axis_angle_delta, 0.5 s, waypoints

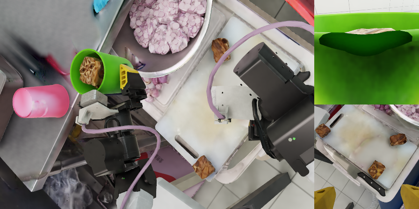R 260 -54 253, 21 60 -78, 94 -34 -1, 72. L 426 239 257, 100 -4 -6, -4 -100 0, 88. Camera 212 -288 960, 14 52 -85, -31 -79 -53

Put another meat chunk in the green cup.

right position: 0.1 0.2 -0.3; rotation: 0.08 0.99 0.07 0.7; gripper: 7.3
left position: 9.6 8.5 2.6; rotation: 0.01 -0.09 1.00 20.3; gripper: 4.8
